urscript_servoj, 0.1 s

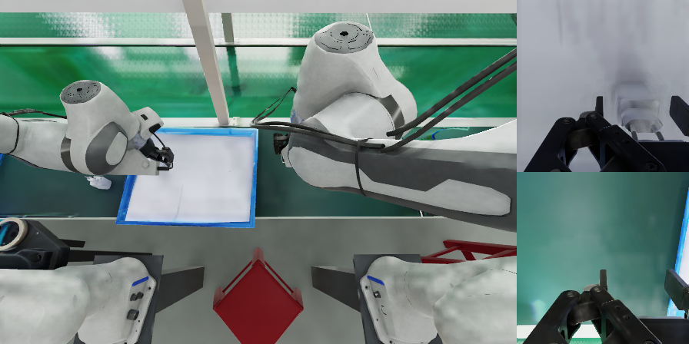R joints 19 -12 22 -148 5 136 37, 322 -104 180, -1 0 -100, 2 100 0, 61. L joints -3 2 -6 -162 0 165 -8, 360 330 44, 0 0 -100, 3 100 0, 69. Camera 71 3 713, 36 -1 -93, 0 -100 0
servoj([0.3391, -0.2143, 0.3764, -2.5872, 0.0948, 2.3706, 0.6417]) # right
rq_move(79) # right
servoj([-0.0465, 0.0377, -0.1122, -2.8338, -0.0078, 2.8764, -0.1412]) # left
rq_move(54) # left

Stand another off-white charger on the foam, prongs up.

servoj([-0.0478, -0.1466, -0.1180, -2.8472, -0.0543, 2.7050, -0.1064]) # left
rq_move(55) # left
